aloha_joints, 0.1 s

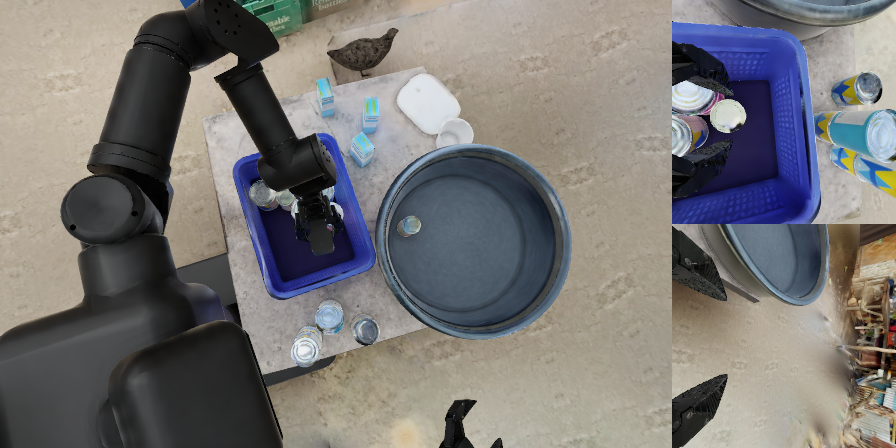R joints 7 -8 -19 -116 12 46 41, 482 -348 205, 78 19 -59, 25 -97 1, 95. L joints 101 116 53 -127 29 35 -17, 233 176 105, -4 -34 -94, -100 9 1, 63. Camera 239 81 1113, 4 11 -99, 95 -30 1
[1.764, 2.019, 0.927, -2.212, 0.503, 0.602, -0.304, 0.67, 0.125, -0.136, -0.331, -2.018, 0.204, 0.811, 0.714, 1.00]

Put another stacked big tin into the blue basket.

[1.719, 2.029, 0.962, -2.327, 0.573, 0.722, -0.282, 0.70, 0.125, -0.136, -0.331, -2.018, 0.204, 0.811, 0.714, 1.00]
